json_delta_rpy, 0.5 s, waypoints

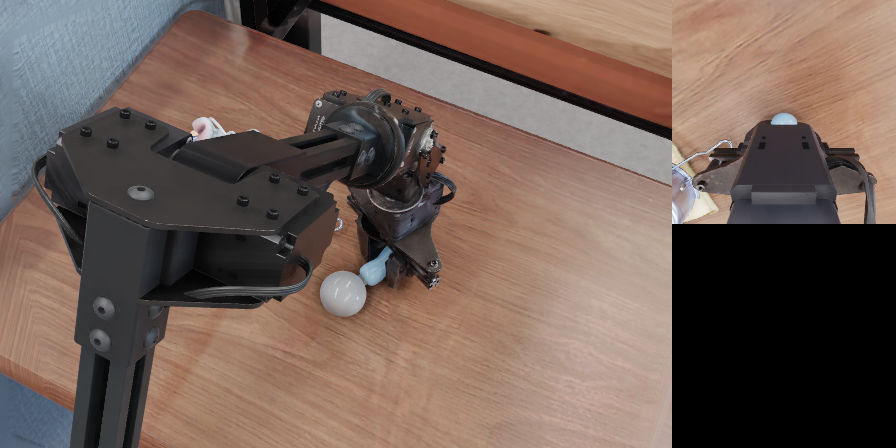R 356 -2 13, 1 0 -100, -41 -91 0, 22. Camera 11 -137 633, 48 25 -84, 47 -88 0

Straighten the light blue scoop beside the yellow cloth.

{"arm": {"position": {"x": 1.3, "y": 0.1, "z": 15.2}, "rotation": {"roll": 0.0, "pitch": 0.1, "yaw": 0.0}, "grip": 0.28}}
